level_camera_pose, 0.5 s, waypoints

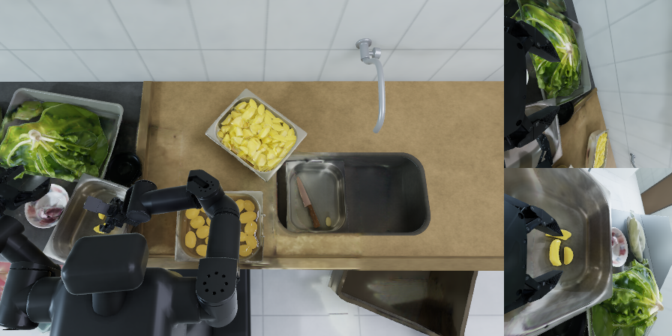R -574 1318 169, -60 79 10, 27 9 96, 85. L -742 1129 297, 32 57 76, 91 4 -41, 103. Camera 1548, 0 96 26, 100 0 0
R357830292440579510527509596085 L315782324532557576591504459103

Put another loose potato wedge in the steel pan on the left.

R363810291439579510527509596079
